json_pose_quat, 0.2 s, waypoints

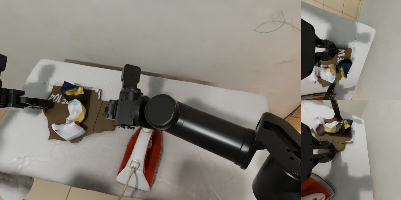R 483 171 30, 32 41 -86, 19 -91 -36, 10. L 464 419 32, 43 -29 -85, 8 -93 36, 10. Camera 159 -32 711, 51 11 -85, 21 -98 0
{"right": {"position": [0.483, 0.171, 0.030], "rotation": [0.200, -0.961, -0.064, -0.178], "gripper": 0.010}, "left": {"position": [0.464, 0.419, 0.032], "rotation": [0.169, 0.960, 0.078, 0.211], "gripper": 0.010}}

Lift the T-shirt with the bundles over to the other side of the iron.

{"right": {"position": [0.484, 0.169, 0.029], "rotation": [0.199, -0.961, -0.064, -0.179], "gripper": 0.006}, "left": {"position": [0.463, 0.419, 0.032], "rotation": [0.169, 0.960, 0.077, 0.211], "gripper": 0.006}}
